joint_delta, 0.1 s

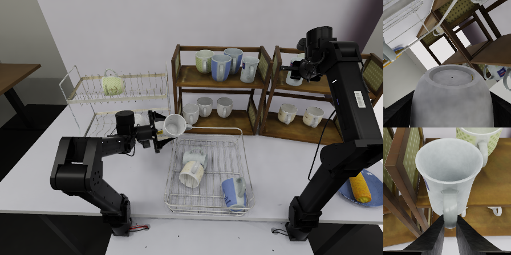R joints 3 89 121 -70 14 10, 375 -325 365, 78 -19 -60, -23 -97 1, 13. L joints -1 74 32 25 67 -128, 296 141 173, 36 -93 -11, 77 23 60, 75. Camera -322 50 704, 76 2 -65, 2 -100 0

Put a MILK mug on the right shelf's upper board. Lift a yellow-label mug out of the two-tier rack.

R498489500530499497487 L443490504496482387459
